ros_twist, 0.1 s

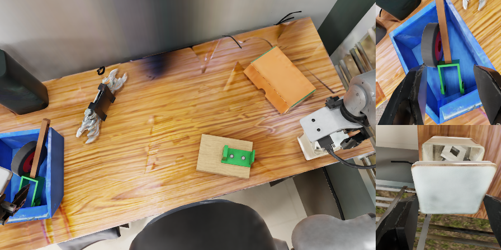R 185 -329 92, -9 -10 -99, 99 5 -10, 63. L 247 305 128, 61 -20 -77, -58 -78 -25, 46. Camera 87 15 698, 30 -8 -95, -27 -96 0

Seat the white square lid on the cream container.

right_twist: {linear: {x: -0.013, y: 0.011, z: 0.003}, angular: {x: 0.09, y: 0.01, z: 0.03}}
right_gripper: {position: 0.056}
left_twist: {linear: {x: 0.000, y: 0.000, z: 0.000}, angular: {x: 0.00, y: 0.00, z: 0.00}}
left_gripper: {position: 0.046}
